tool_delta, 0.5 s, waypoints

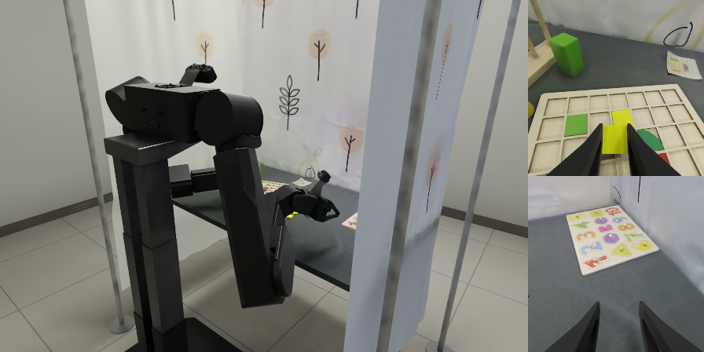R 209 475 988, 79 45 41, 46 0 -89, 38. L -34 548 1460, 49 44 75, 86 -8 -51, 23. Camera 589, 0 34 94, 100 0 0

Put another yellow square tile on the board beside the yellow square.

R500500500500500500501 L494471485507495494494
